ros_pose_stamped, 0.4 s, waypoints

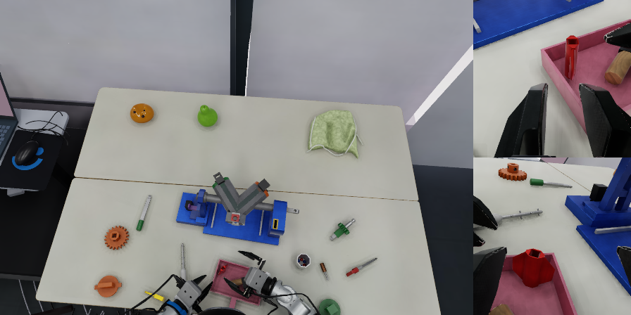R 229 -2 71, 46 87 -17, 88 -44 16, 81. L 187 74 48, 73 -57 -38, -63 -78 -4, 23. Camera 39 -18 1109, 47 3 -88, 6 -100 0
right_pose: {position: {x: 0.2294, y: -0.0016, z: 0.0715}, orientation: {x: -0.620, y: -0.447, z: -0.579, w: 0.284}}
right_gripper: {position: 0.0809}
left_pose: {position: {x: 0.1872, y: 0.0743, z: 0.0484}, orientation: {x: 0.779, y: -0.288, z: 0.530, w: 0.171}}
left_gripper: {position: 0.0227}

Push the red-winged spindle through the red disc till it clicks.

right_pose: {position: {x: 0.2293, y: -0.0017, z: 0.0715}, orientation: {x: -0.619, y: -0.447, z: -0.580, w: 0.285}}
right_gripper: {position: 0.0818}
left_pose: {position: {x: 0.1794, y: 0.0676, z: 0.0470}, orientation: {x: 0.782, y: -0.283, z: 0.524, w: 0.185}}
left_gripper: {position: 0.0230}
